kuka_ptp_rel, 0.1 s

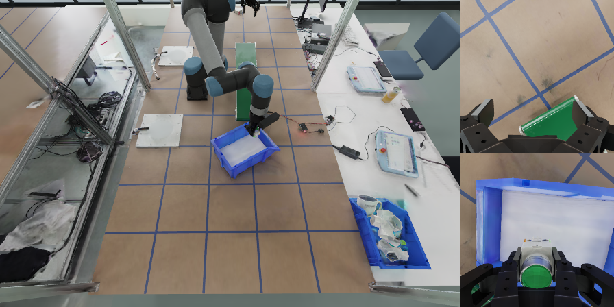R joints -248 -75 95 -110 -90 -14, 342 -837 208, 0 -1 -100, -80 -60 1, 28. L joints -217 -105 121 -106 -90 -93, 374 236 231, 0 0 -100, 83 -56 0, 85. Camera 216 -1420 996, 0 50 -86, 100 -1 0

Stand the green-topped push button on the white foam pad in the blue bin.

R: PTP_REL {A1 -1.42, A2 0.25, A3 -0.46, A4 0.28, A5 0.22, A6 -0.25}
R: GRIP(0.0)
L: GRIP(85.0)
